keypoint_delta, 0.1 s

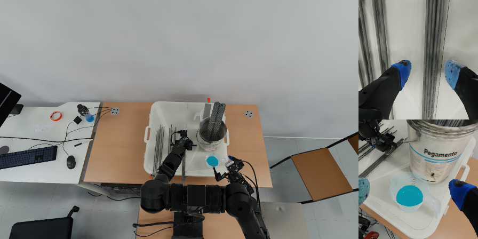R 218 1047 294, -42 40 81, 87 -7 48, 93. L 12 1216 444, -1 96 27, 100 2 -3, 40. Camera 1240, -1 88 47, 100 1 0

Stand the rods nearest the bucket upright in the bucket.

L501507503497500499506501500
